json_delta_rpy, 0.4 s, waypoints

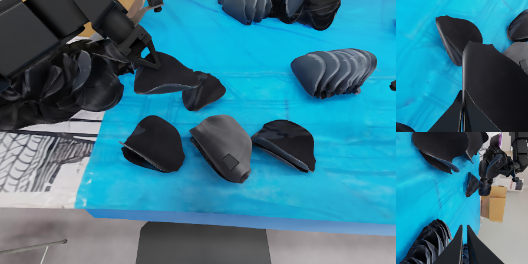R 490 -397 180, 16 88 -45, 13 43 89, 6. L 576 129 163, 3 -53 -85, -84 -48 27, 2. Base. Camera 217 25 451, 50 0 -86, 0 -100 0

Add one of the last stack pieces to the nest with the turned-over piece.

{"right": {"position": {"x": 0.0, "y": 0.1, "z": 0.1}, "rotation": {"roll": 0.0, "pitch": -0.1, "yaw": 0.0}}, "left": {"position": {"x": -40.9, "y": 0.3, "z": 0.6}, "rotation": {"roll": -1.7, "pitch": 1.0, "yaw": -16.4}, "grip": 0.00}}
